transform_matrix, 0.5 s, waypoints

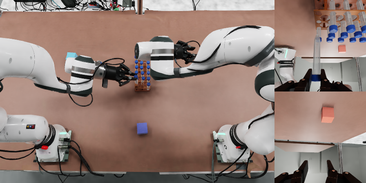R 416 -283 283, 26 -87 -41, 96 29 -2, 42. L 304 41 211, 2 -91 -41, 100 1 2, 20. Camera -91 18 1045, 35 1 -94, 0 -100 -1
right matrix: -0.134 0.957 0.258 0.416 0.388 0.290 -0.875 -0.283 -0.912 -0.017 -0.410 0.283; gripper: 0.042
left matrix: 0.009 1.000 0.019 0.304 0.408 0.014 -0.913 0.041 -0.913 0.016 -0.408 0.211; gripper: 0.020

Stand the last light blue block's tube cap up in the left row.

right matrix: -0.129 0.957 0.258 0.415 0.384 0.288 -0.877 -0.284 -0.914 -0.014 -0.405 0.285
left matrix: -0.011 1.000 0.013 0.306 0.409 0.016 -0.912 0.040 -0.912 -0.005 -0.409 0.178; gripper: 0.000
